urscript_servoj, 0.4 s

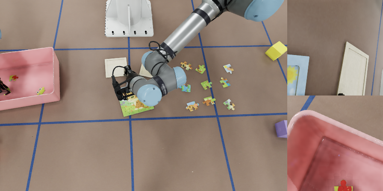R joints 52 -91 95 -64 123 105, 449 -554 44, 0 0 -100, -84 -54 1, 27. L joints -34 -151 -41 -117 -161 4, 374 -22 17, -68 -29 -67, -62 -26 74, 0. Camera 849 2 815, -41 6 -91, 6 100 4
servoj([0.9154, -1.5873, 1.6570, -1.1088, 2.1550, 1.8277]) # right
rq_move(176) # right
servoj([-0.5911, -2.6297, -0.7209, -2.0411, -2.8016, 0.0645]) # left
rq_move(255) # left

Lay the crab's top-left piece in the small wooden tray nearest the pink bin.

servoj([1.1246, -1.5932, 2.0037, -1.5923, 2.2427, 1.5926]) # right
rq_move(254) # right
